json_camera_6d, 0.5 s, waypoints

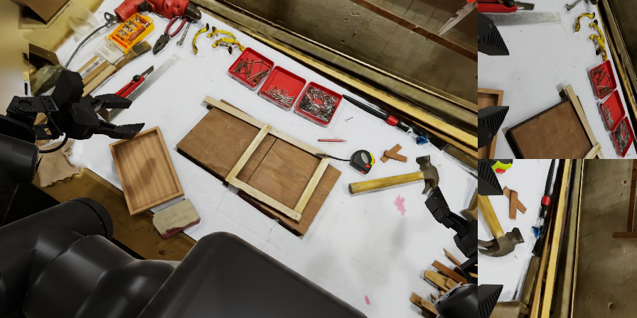R 512 78 640, 23 -57 79, 96 27 -8, 108. L -277 -115 723, 54 -17 82, 53 83 -18, 68. Camera 771, 0 -28 -96
{"right": {"position": [0.512, 0.078, 0.640], "rotation": [0.166, -0.773, -0.612, 0.959, 0.270, -0.081], "gripper": 0.108}, "left": {"position": [-0.277, -0.115, 0.723], "rotation": [0.652, -0.535, -0.538, 0.532, 0.828, -0.179], "gripper": 0.068}}

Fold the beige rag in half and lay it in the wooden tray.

{"right": {"position": [0.512, 0.078, 0.640], "rotation": [0.166, -0.773, -0.612, 0.959, 0.270, -0.081], "gripper": 0.108}, "left": {"position": [-0.340, -0.076, 0.710], "rotation": [0.766, -0.503, -0.399, 0.474, 0.862, -0.177], "gripper": 0.053}}
